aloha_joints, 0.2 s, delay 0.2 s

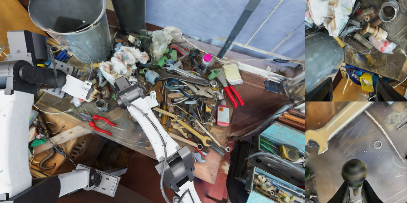R joints 48 140 134 -79 4 93, 336 129 88, 10 2 -99, -71 -70 -9, 17. L joints 20 89 103 -76 0 117, 330 354 297, 45 18 -88, -89 15 -43, 52. Camera 154 0 753, 36 11 -93, 28 -96 -1
[0.355, 1.548, 1.806, -1.328, -0.005, 2.036, 0.53, 0.839, 2.437, 2.335, -1.382, 0.064, 1.630, 0.17]

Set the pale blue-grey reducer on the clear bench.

[0.355, 1.548, 1.806, -1.328, -0.005, 2.036, 0.53, 0.841, 2.430, 2.318, -1.387, 0.069, 1.632, 0.00]
